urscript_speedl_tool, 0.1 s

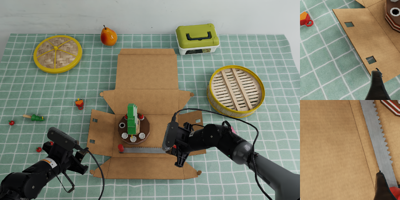R 72 769 231, -48 87 11, 27 3 96, 32. L -220 708 210, 30 73 61, 87 6 -49, 35. Camera 851, 0 88 47, 100 0 0

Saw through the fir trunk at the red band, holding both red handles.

speedl(in_tool([-0.049, 0.011, -0.046, -0.17, -0.01, 0.31]), a=5) # right
rq_move(161) # right
speedl(in_tool([0.016, 0.085, 0.097, -0.47, -0.27, 0.47]), a=5) # left
rq_move(163) # left
